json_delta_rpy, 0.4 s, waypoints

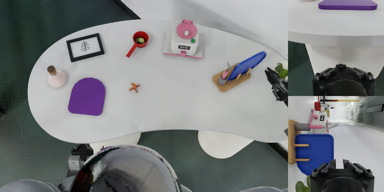R 528 -462 173, 85 53 1, -1 0 100, 19. L 336 252 -132, 84 4 -54, 5 -100 0, 0. Camera 2 -20 1143, 39 2 -92, 4 -100 0

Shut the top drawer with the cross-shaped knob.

{"right": {"position": {"x": 0.2, "y": 0.4, "z": 0.1}, "rotation": {"roll": 0.0, "pitch": 0.1, "yaw": 0.0}, "grip": 0.20}, "left": {"position": {"x": 12.8, "y": 0.4, "z": 1.6}, "rotation": {"roll": 0.3, "pitch": 0.1, "yaw": 0.2}}}
